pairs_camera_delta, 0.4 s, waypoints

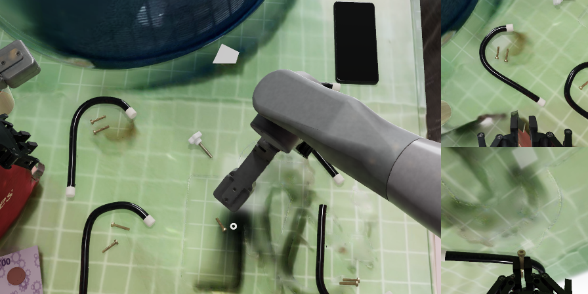R 107 -11 997, 9 13 99, -79 -59 15, 4. L -280 -7 885, 37 8 92, 61 73 -31, 13. Camera 965, 0 -39 -92

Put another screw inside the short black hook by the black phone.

R: position x=+66 y=-47 z=+40 rotation rx=+7.8 ry=+1.9 rz=-4.7 grip=-4 | L: position x=+0 y=+0 z=+0
